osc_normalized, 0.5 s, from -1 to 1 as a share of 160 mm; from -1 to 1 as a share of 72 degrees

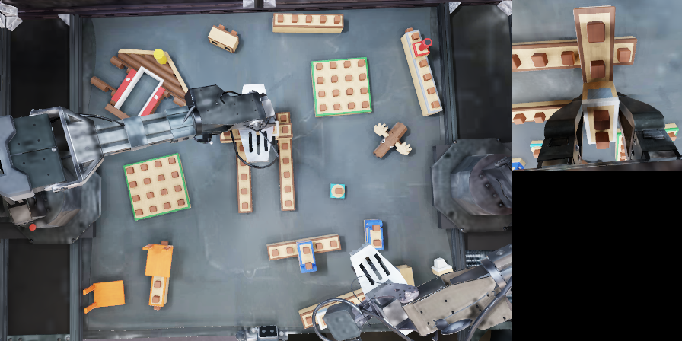R -161 -192 142, 0 0 -100, -86 -50 0, 44. L 130 1 41, 1 -6 -100, 100 3 1, 31. Camera -8 15 856, 7 1 -100, -3 -100 -1

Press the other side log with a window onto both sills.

[-0.071, 0.063, 0.222, -0.006, 0.000, 0.329, -0.59, -0.001, 0.005, 0.060, -0.002, 0.001, 0.000, -0.37]
